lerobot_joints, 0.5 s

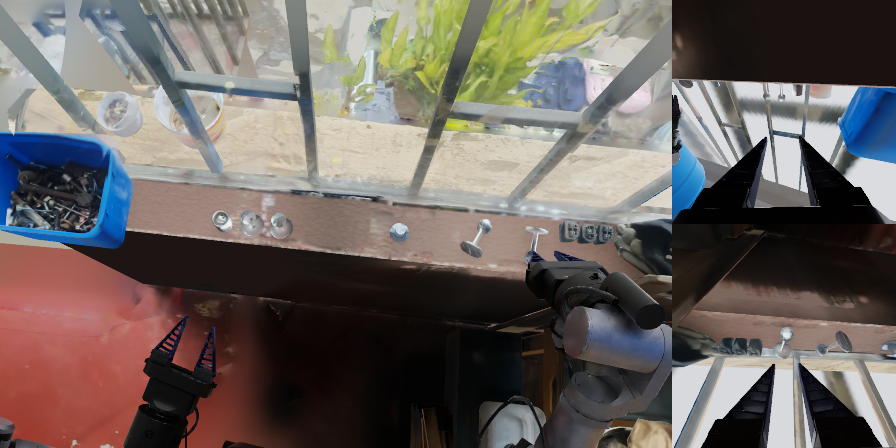R joints -38 -35 -19 -95 -37 97 76, 517 -358 83, 49 10 -87, -24 97 -2, 35. L joints -9 55 -89 -109 -100 90 145, 272 195 39, 99 -14 10, 14 99 1, 49. Camera 240 -55 1071, 25 6 -97, 22 -97 0
{"right_j1.pos": -37.8, "right_j2.pos": -34.9, "right_j3.pos": -19.3, "right_j4.pos": -95.2, "right_j5.pos": -37.2, "right_j6.pos": 97.2, "right_j7.pos": 76.1, "right_grip.pos": 34, "left_j1.pos": -9.1, "left_j2.pos": 54.7, "left_j3.pos": -88.6, "left_j4.pos": -109.5, "left_j5.pos": -100.0, "left_j6.pos": 90.1, "left_j7.pos": 145.2, "left_grip.pos": 47}

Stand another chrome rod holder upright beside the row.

{"right_j1.pos": -38.3, "right_j2.pos": -32.5, "right_j3.pos": -18.0, "right_j4.pos": -90.7, "right_j5.pos": -33.6, "right_j6.pos": 92.6, "right_j7.pos": 89.3, "right_grip.pos": 34, "left_j1.pos": -7.7, "left_j2.pos": 54.7, "left_j3.pos": -87.0, "left_j4.pos": -109.5, "left_j5.pos": -100.5, "left_j6.pos": 89.1, "left_j7.pos": 144.9, "left_grip.pos": 47}
